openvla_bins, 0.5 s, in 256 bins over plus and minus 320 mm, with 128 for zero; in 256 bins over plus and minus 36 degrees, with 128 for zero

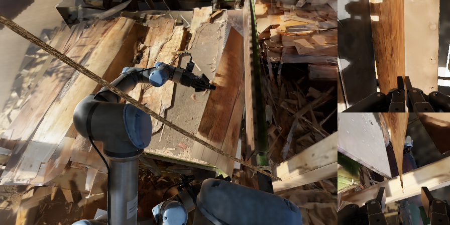R 238 279 707, 89 -35 31, 23 -24 -94, 50. L 230 -127 863, 94 34 -6, 11 -46 -88, 3. Camera 861, -12 -51 -85

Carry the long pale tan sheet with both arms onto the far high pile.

128 126 129 131 129 117 145 128 128 128 128 128 128 0
